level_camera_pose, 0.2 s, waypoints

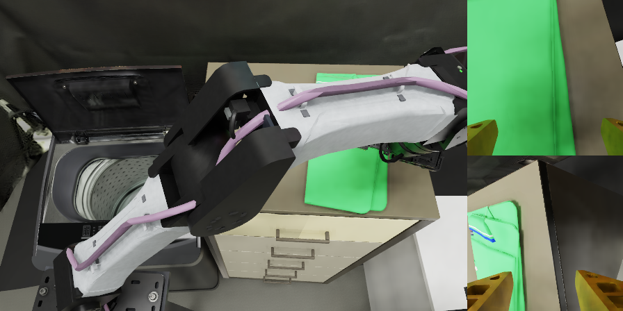R 392 505 411, -50 79 35, 79 58 -18, 46. L 245 496 283, 13 90 41, 94 2 -33, 76. Camera 573, -4 88 47, 100 4 0
R598626353450579535579558482046 L561624321513590541594502467076

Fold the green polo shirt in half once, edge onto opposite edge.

R598627353450579535579558482087 L556612322513591541594502467094
